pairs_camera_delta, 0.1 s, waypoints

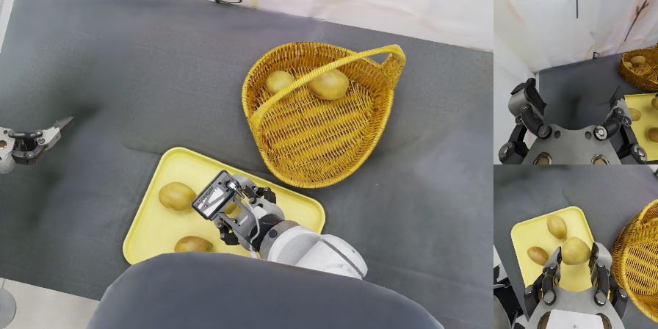R -33 54 956, -55 -39 74, 67 -73 11, 53. L -299 -97 832, 44 -79 42, 89 45 -7, 121. Camera 1034, 0 -17 -99

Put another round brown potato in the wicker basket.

R: position x=+30 y=-16 z=-38 rotation rx=+0.0 ry=+0.0 rz=-0.1 grip=-41
